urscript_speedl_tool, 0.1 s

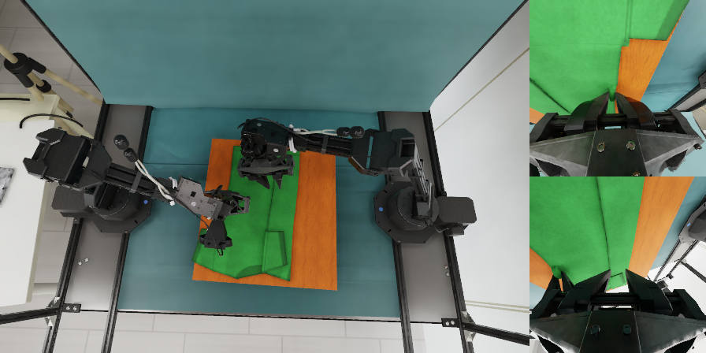R 25 803 259, 29 89 -36, 94 -34 -8, 27. L -112 869 234, 1 94 35, -99 -2 11, 11. Camera 959, 0 94 33, 100 0 0

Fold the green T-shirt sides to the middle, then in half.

speedl(in_tool([0.030, 0.024, 0.074, 0.52, 0.02, -0.16]), a=5) # right
rq_move(162) # right
speedl(in_tool([0.000, 0.000, 0.000, 0.00, 0.00, 0.00]), a=5) # left
rq_move(255) # left
